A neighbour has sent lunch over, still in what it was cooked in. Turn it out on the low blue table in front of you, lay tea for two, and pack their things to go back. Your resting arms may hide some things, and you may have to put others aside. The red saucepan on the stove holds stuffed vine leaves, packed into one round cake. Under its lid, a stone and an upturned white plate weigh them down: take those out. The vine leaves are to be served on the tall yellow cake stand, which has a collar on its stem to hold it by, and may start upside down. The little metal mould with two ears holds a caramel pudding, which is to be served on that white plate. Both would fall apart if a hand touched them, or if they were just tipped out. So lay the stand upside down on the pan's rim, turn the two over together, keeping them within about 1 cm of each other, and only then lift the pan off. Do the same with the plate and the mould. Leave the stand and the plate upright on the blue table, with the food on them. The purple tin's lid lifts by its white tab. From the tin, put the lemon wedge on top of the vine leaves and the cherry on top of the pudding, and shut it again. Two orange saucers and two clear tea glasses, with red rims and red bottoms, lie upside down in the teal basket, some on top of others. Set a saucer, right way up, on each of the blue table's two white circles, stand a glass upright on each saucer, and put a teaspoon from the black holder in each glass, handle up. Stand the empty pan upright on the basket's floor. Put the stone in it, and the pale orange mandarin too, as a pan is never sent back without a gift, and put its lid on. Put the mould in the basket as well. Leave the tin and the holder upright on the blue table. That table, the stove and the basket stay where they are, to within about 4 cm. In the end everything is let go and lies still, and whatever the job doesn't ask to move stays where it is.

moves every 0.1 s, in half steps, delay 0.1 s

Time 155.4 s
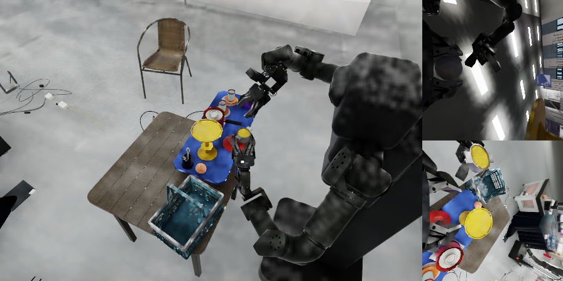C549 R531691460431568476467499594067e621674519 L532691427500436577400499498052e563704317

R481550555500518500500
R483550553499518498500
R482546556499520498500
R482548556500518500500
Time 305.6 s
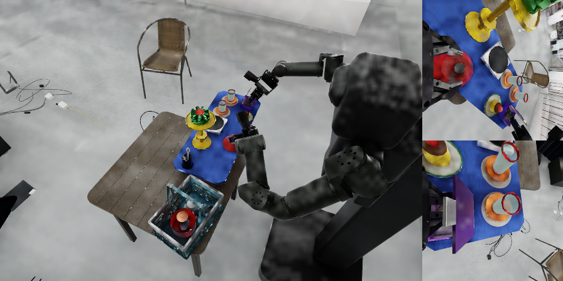C549 R556762556450585514546513588012e651680523 L531750475470569566591501541055e551703356

L497506510
L498506511
L498508511e491490512
L497506510e490488510
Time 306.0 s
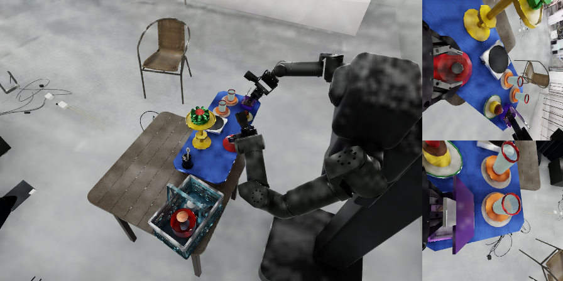C549 R556762556450585514546513588012e651680523 L531751477470569566591501541055e551703358

L495504506
L495506506
L500504507500502500460
L501500504500502500460
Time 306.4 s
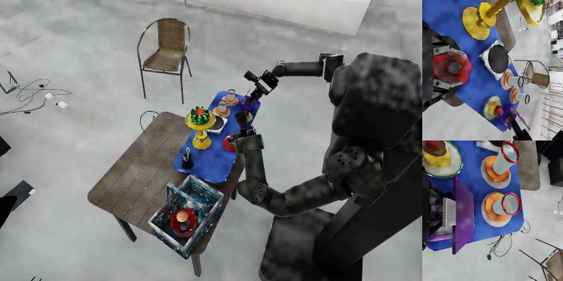C549 R556762556450585514546513588012e651680523 L530753478470569566591501541050e550701359

L500498503500500500460
L500498503500500500475
L501500502500500500476
L501500502500500500476
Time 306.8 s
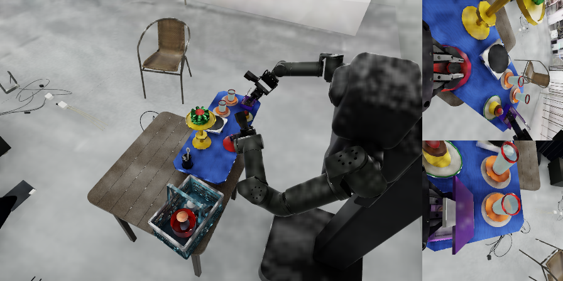C549 R556762556450585514546513588012e651680523 L530753478470569566591501541026e550701359

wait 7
R501494502 L500490500
R503486500 L500482500
R512466499 L494458499
R520450497 L489440496
R529438478 L475424477
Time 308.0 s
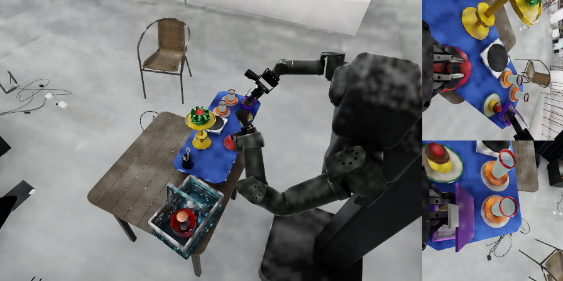C549 R557756555449585513546514588012e654676524 L531747478471570565592501540026e548699358

R531434459500498500490 L464422460
R530430437500492500490 L447420440
R529430423502490499490 L443420428
R511430419502490499490 L438420422
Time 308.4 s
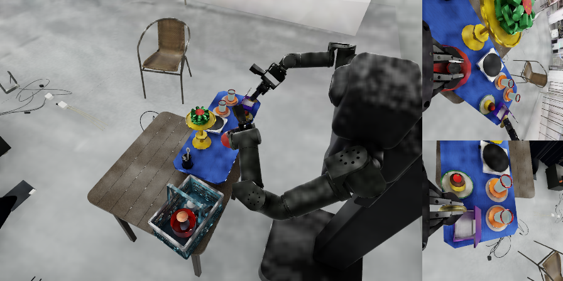C549 R562743544449585511544514589012e662668526 L525734469471570566592500540026e544695351

R497432420502490499490 L438418422
R467432427503490500490 L441422422
R445430434503492500490 L441428422
R437438440500494503490 L454452437
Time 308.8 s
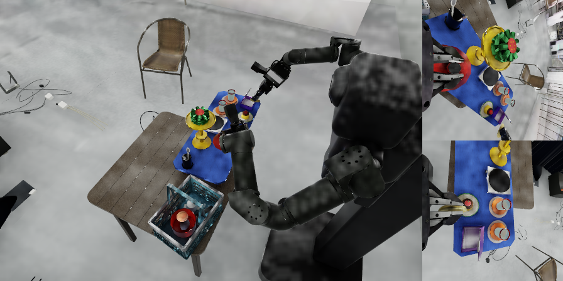C549 R559730529450586510539512591012e663664527 L515720453471570566592500540026e540687339

R442446454498494504490 L464470452500500503490
R450456460 L474482459
R465470474501498502490 L478484471
R467470473501496502490 L478490471
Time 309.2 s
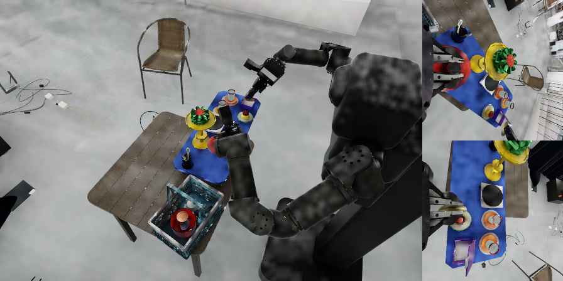C549 R549720519449585508535513593012e652671526 L509715444471570566592501540026e539682330

R460466468500496500490 L479494466501502502490
R450460458498494501490 L473494458
R467472473 L481494469
R467470473 L483496471500502500490
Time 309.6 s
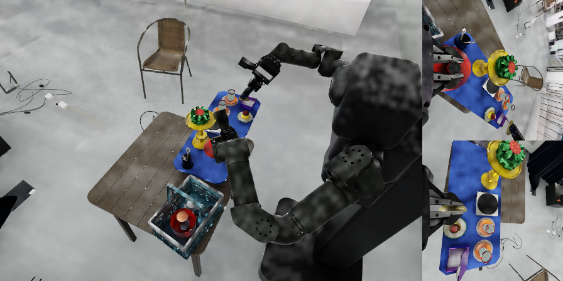C549 R541713513448585506532513594012e642674525 L505714438471569566592501539026e540680324

R460466468500498500490 L482496466
R452458456500494500490 L473496458
R468472474 L481496472
R467472473501496502490 L475498461500502503490
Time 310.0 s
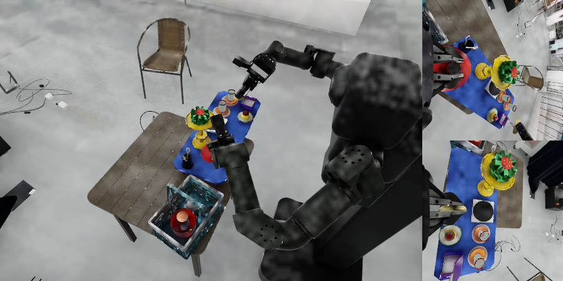C549 R533706505448585505530513594012e631674523 L501714431472570566593501538026e541677318

R462468466 L470498445
R452462456498496501490 L459500430498502501490
R448464462498496501490 L463500432
R445470464500494500490e442466487 L462500434
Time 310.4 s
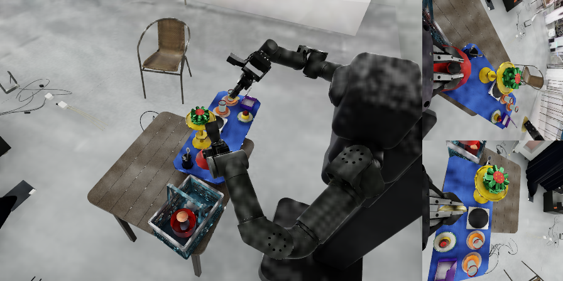C549 R526700499448585504528513595012e622672520 L496714421474569567594501535026e544673311

R442474464e442460484 L462502431500502500490
R438484472502496499490 L462504431
R435494471 L461504429498500501490
R432500474500498500490 L463502432498502501490
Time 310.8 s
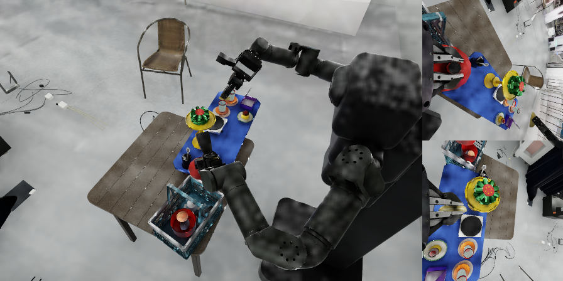C549 R512696491448585502525513596012e609666515 L488714407476569568594501533026e548668302

R432500474500496500490 L463502432
R433500475 L463502432498502501490
R433498475500498500490 L465502431
R438498475500496500490 L464504430500502500490e518494481
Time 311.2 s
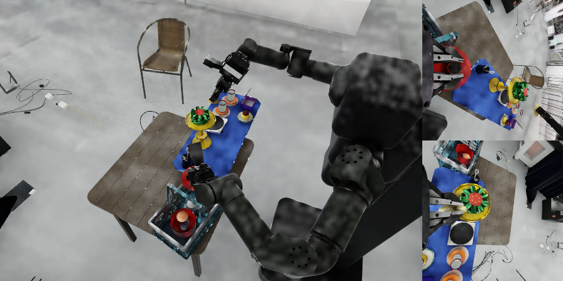C549 R498696486448585500522514597012e597662507 L482713395477569569595502530026e552665297

R443498478 L462504431e515496483
R469498489 L463502432
R492500499 L463500432500502500490
R501504504 L464502430
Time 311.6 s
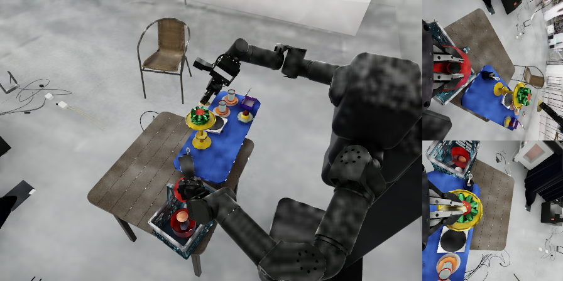C549 R491695482447585499521514597011e590658500 L476714383478569570596501529026e554664295

R501504504 L464502430497502500490
R501504504 L465502431
R501504504 L462498434
R501504504 L462498431501502502490
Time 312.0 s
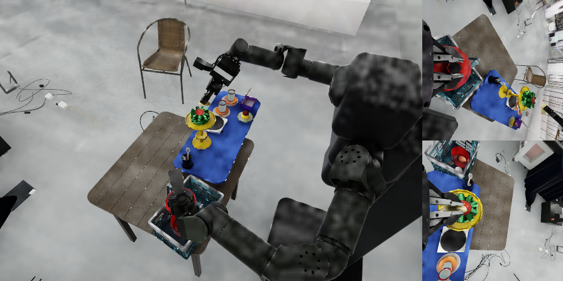C549 R491695483447585499521514597011e590658500 L469714370480569569596501527026e555663294

R501504504 L463498432
R501502504 L467504440500502500490
L468506449
L479516469500504500490
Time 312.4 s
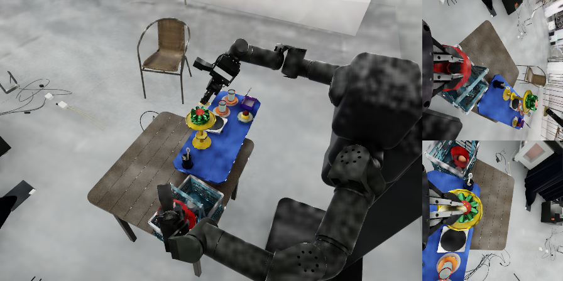C549 R491696483448585499521513597011e590658500 L462715357482569570597501525026e554664295

L487526487500506500490
L500542510500508500490
L507552522500506500490
L514560532500508500490
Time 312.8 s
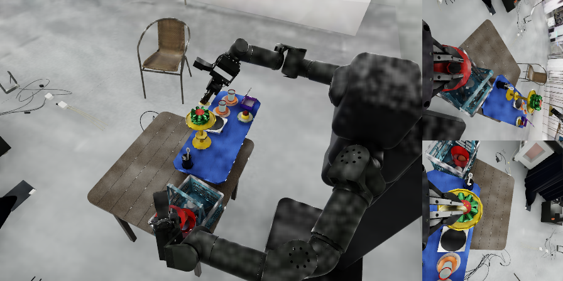C549 R491696483448585500521513597011e590658500 L460721356484569571598501521026e551667298

L517562535500508500490
L515564536499508498490
L515566536499508498490
L514564535502506499490
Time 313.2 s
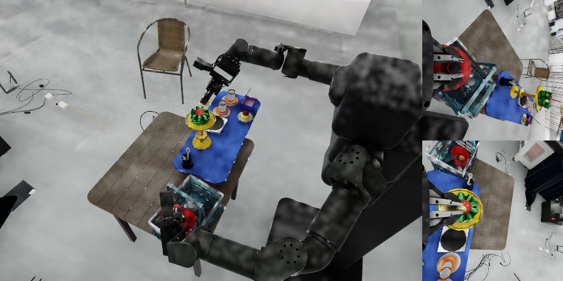C549 R491696483448585500521513597011e590658500 L463733363488569571599502515026e550673302

L513566533
Re504490505 L512568529
Re504490505 L512568529
L508564524
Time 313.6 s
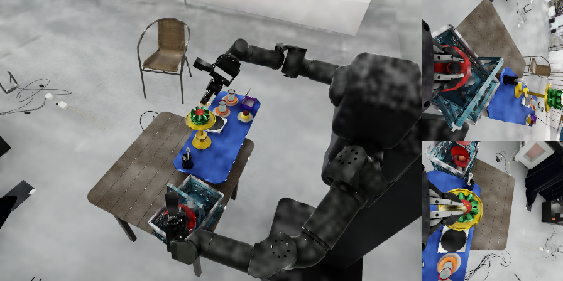C549 R491696483448585500521513597011e591657501 L465747370489569572599501514026e549679308

R498498497 L507558522
R498498497 L506548521
L506540518
L505534514
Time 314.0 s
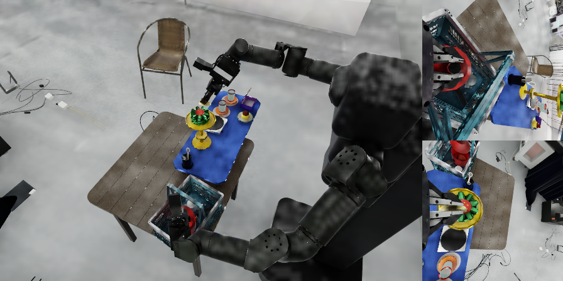C549 R491696483448585500521513597011e591657501 L466756373489569572599501514026e548684313

L504530509
L503524508
L503520508
L502520506
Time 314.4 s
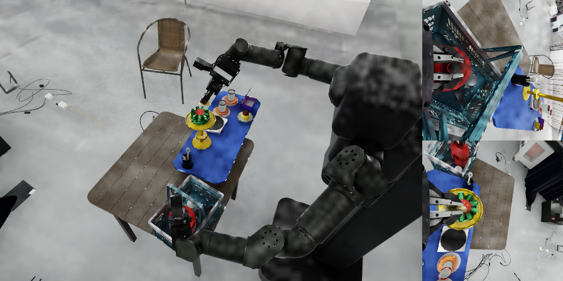C549 R491696483448585500521513597011e591656501 L466762375489569572599501514026e547687316

L501518504
L501512504
L502510503
L502512503
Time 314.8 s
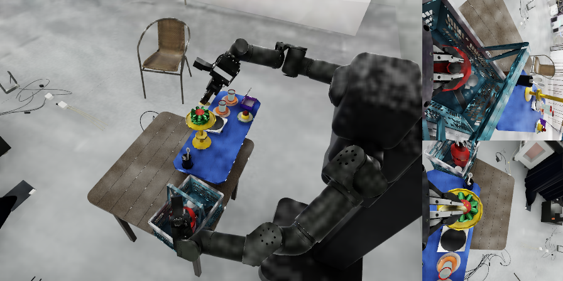C549 R491696483448585500521513597011e591656501 L467765376489569572599501514026e547689319

L501512502
L501510502
L500508500
L500504500
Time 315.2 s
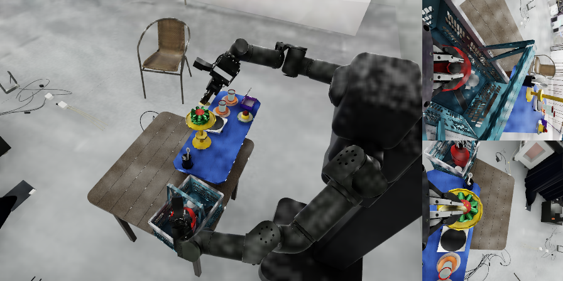C549 R491696483448585500521513597011e591656501 L467767376489569572599501514026e547690321

hold
hold
hold
R485504494500498500490
R470510487
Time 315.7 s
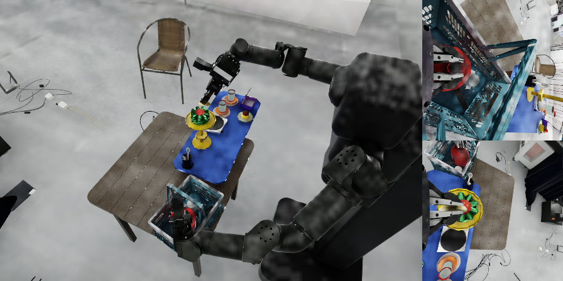C549 R490696483447585499521514597011e590656500 L467767376490569572599501514026e547690321

R475514487
R482518493502498499490
R490520500
R494520499
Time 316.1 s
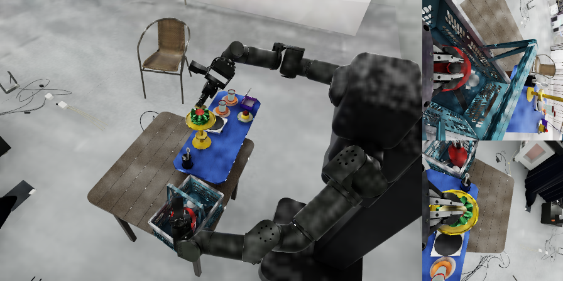C549 R486699481448585499520513597011e587655496 L467767377490569572599501513026e547690321

R498520501
R500522500
R502516499
R502514499
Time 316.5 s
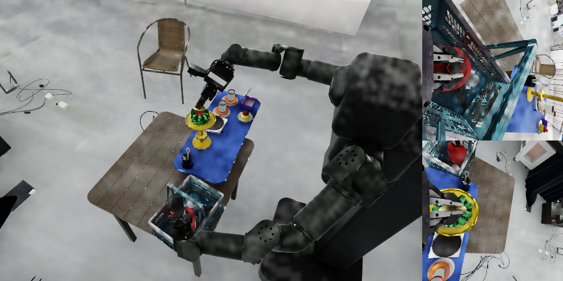C549 R485702481448585499519513597011e586655495 L467767377490569572599501513026e547690321

R503516500
R503518500
R502514503
R501512504
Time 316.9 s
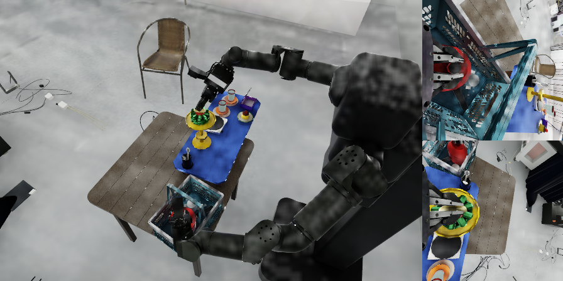C549 R485704481448585499519513597011e586657495 L467767377490569572599501513026e547690321

R501508504
R502506503
R502504503
R502504503
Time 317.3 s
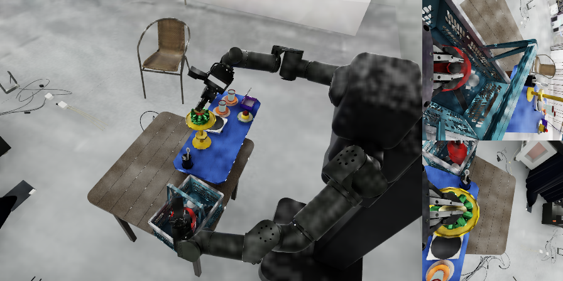C549 R485705481448585499519513597011e586657495 L467767377490569572599501513026e547690321

R502504503
R502504503
R502504503
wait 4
R500500500500500500514 L500500500500502500521
R500500500500500500512 L500500500500502500521
R500500500500500500510 L500500503500500500518
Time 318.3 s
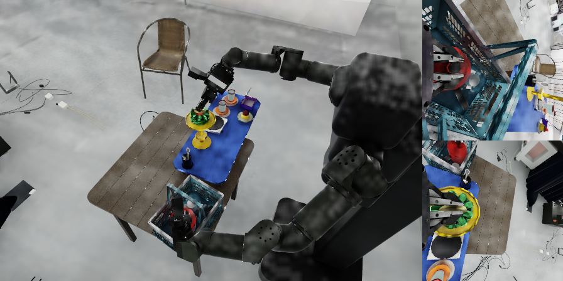C549 R485706481448585499519513597015e587657495 L467767376490569572599501513033e547690322

L502502503500500500505
hold
hold
hold
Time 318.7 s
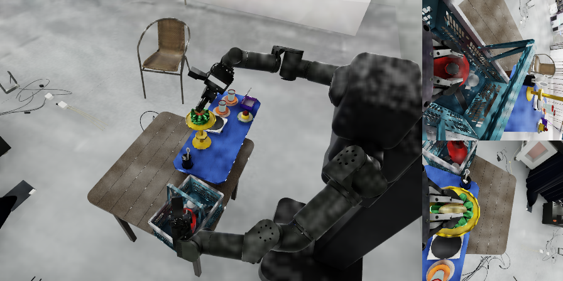C549 R485706481448585499519513597021e587657495 L467767377490569572599501513044e547690321

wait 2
R500494500 L500498500
R500488500 L500492500
R504468499 L498474494
R510452500 L496460488
R519452508500500503488 L494442479
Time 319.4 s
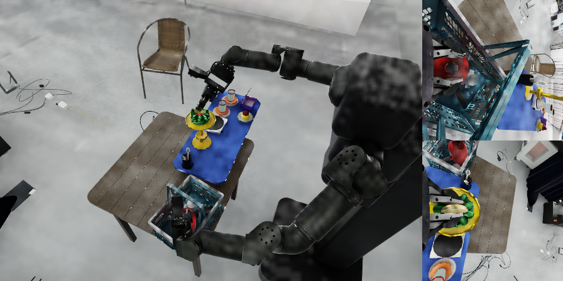C549 R487701481448586499520513597021e587656497 L467763376490569572599501512044e547687318

R527462515500500503488 L491430479
R523480513500500500491 L491442482
R522498519 L489442483
R526506528502502499500 L491434482
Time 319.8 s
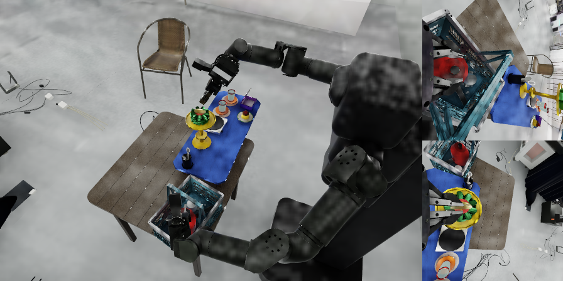C549 R491696484448585500520513597009e590656501 L466754372490569572599501513044e548682311

R527508532502506499500 L487432483
R525512529 L484430489500500503494
R527516532500504500500 L484426495500500500494
R527516535 L480424497501500502495
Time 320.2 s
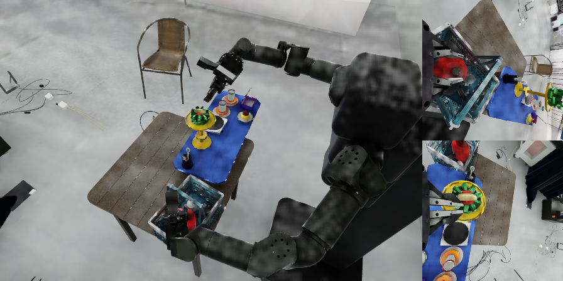C549 R497699491448586502523511597009e596659506 L464740369491570571599500513040e548676306

R530516535502504499500 L479426509503488500500
R534518542 L480426520503478498500
R527516532 L486442518503484500500
R527518535503504500500 L493454530503484500500
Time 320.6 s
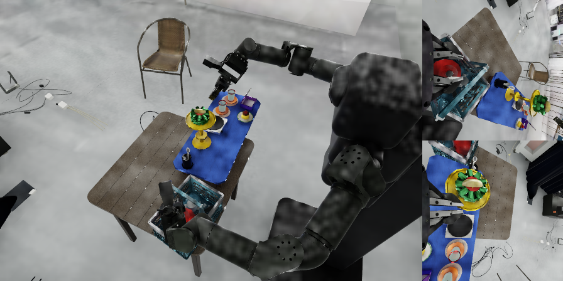C549 R502702498449586504525510596009e602662511 L461729371485569571598499522039e548672303

R534520542503504500500 L497462545503476498500
R541524554502506499500 L507470562505476496500
R541524554502506499500 L515486566505476496500
R540524552502506499500 L521500570504476495500
